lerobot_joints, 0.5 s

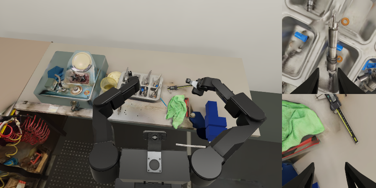R joints -81 50 91 -74 -60 37 50, 548 -301 152, 33 15 -93, 89 -38 26, 49. L joints 67 -14 -79 58 82 60 -59, 607 142 61, 26 9 -96, 30 -95 -1, 29. Camera -126 38 1175, 52 3 -85, 4 -100 -1
{"right_j1.pos": -81.3, "right_j2.pos": 49.7, "right_j3.pos": 91.1, "right_j4.pos": -73.6, "right_j5.pos": -59.8, "right_j6.pos": 37.4, "right_j7.pos": 50.2, "right_grip.pos": 49, "left_j1.pos": 67.2, "left_j2.pos": -14.0, "left_j3.pos": -79.5, "left_j4.pos": 57.9, "left_j5.pos": 81.6, "left_j6.pos": 60.0, "left_j7.pos": -59.2, "left_grip.pos": 29}

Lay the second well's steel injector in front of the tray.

{"right_j1.pos": -80.7, "right_j2.pos": 50.7, "right_j3.pos": 91.1, "right_j4.pos": -74.4, "right_j5.pos": -60.3, "right_j6.pos": 36.8, "right_j7.pos": 50.2, "right_grip.pos": 50, "left_j1.pos": 67.9, "left_j2.pos": -13.6, "left_j3.pos": -79.3, "left_j4.pos": 57.8, "left_j5.pos": 81.2, "left_j6.pos": 60.1, "left_j7.pos": -59.3, "left_grip.pos": 29}
